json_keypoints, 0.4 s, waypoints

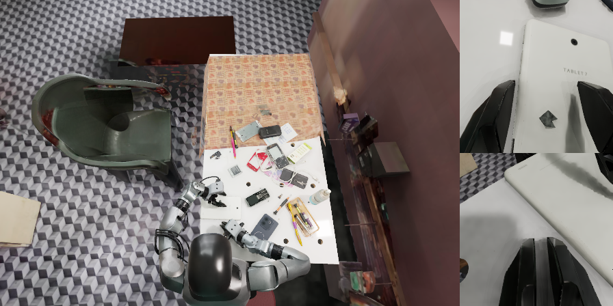R 186 -13 9, 50 71 -50, 77 -63 -12, 8. L 295 -21 19, -20 -77 -61, -95 0 31, 52. Camera 70 -33 1122, 39 -1 -92, -1 -100 1
{"right": {"points": [125.9, -98.3, 69.1, 175.2, -4.5, 10.9, 197.1, -22.4, 7.5]}, "left": {"points": [318.8, 71.6, 91.2, 260.3, -20.7, 29.7, 328.9, -20.9, 7.3]}}

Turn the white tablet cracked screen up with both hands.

{"right": {"points": [120.4, -101.1, 71.8, 165.6, -4.2, 15.6, 188.8, -21.5, 12.0]}, "left": {"points": [320.6, 74.8, 93.1, 264.5, -18.0, 30.2, 333.6, -17.2, 9.0]}}
